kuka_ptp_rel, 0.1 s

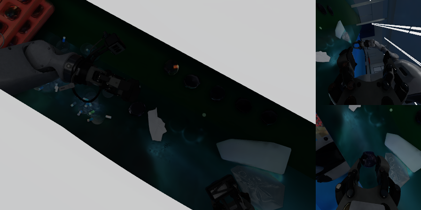R joints -66 -7 30 -115 -41 -16 17, 296 -240 86, 30 54 -79, 86 -50 -1, 43. L joints 54 -47 -32 -74 -54 -39 -55, 393 84 226, 15 -98 12, -16 9 98, 80. Camera 249 -72 933, 20 11 -97, 51 -86 0

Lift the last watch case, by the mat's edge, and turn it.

R: PTP_REL {A1 0.03, A2 -0.23, A3 0.22, A4 -0.10, A5 -0.57, A6 -0.70, A7 -2.71}
R: GRIP(29.6)
L: PTP_REL {A1 0.00, A2 -0.06, A3 0.01, A4 0.04, A5 -0.02, A6 -0.01, A7 -0.05}
L: GRIP(81.2)
